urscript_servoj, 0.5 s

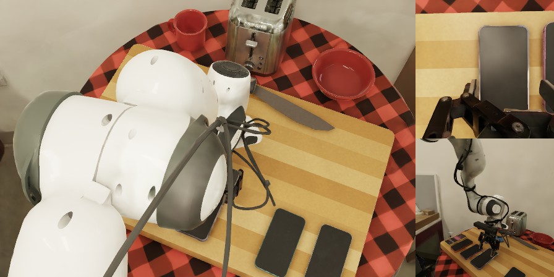R joints 10 42 -4 -113 4 135 2, 496 57 78, -36 -1 -93, -3 100 0, 88. Camera 98 -146 1146, 43 21 -88, 44 -90 0
servoj([0.1669, 0.7287, -0.0629, -1.9688, 0.0707, 2.3585, 0.0342])
rq_move(1)

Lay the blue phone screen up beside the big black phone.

servoj([0.4594, 0.5904, -0.2257, -2.2052, 0.0663, 2.9118, 0.5561])
rq_move(0)
